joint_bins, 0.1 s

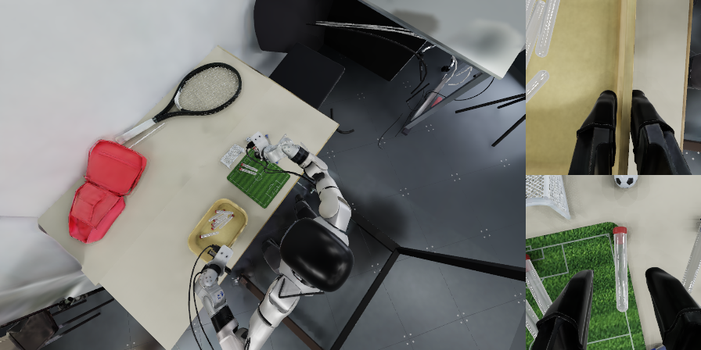R joints -52 -44 8 17 102 67 -64, 363 -215 53, 50 -10 -86, -22 -98 -1, 39. L joints -3 82 -5 -15 -23 7 -61, 210 190 50, 12 -54 -83, -99 -8 -9, 5. Camera 162 23 880, 15 -19 -97, -79 -61 0

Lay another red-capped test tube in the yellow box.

127 128 128 129 128 129 128 123 128 128 128 128 128 128 128 0
